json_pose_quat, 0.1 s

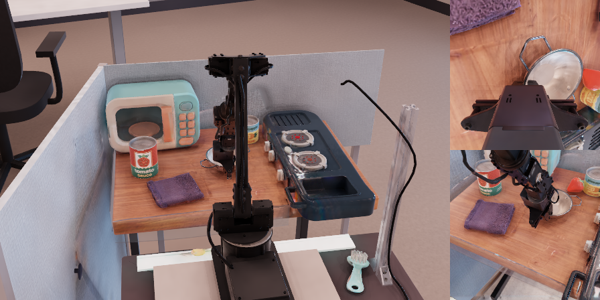R 329 -24 25, 44 -3 -90, 90 -8 44, 6. Camera -747 144 696, 86 -13 -50, -15 -99 0
{"arm": {"position": [0.329, -0.024, 0.025], "rotation": [0.164, 0.717, 0.660, 0.152], "gripper": 0.006}}

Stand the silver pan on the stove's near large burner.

{"arm": {"position": [0.330, -0.024, 0.035], "rotation": [0.169, 0.714, 0.662, 0.157], "gripper": 0.000}}
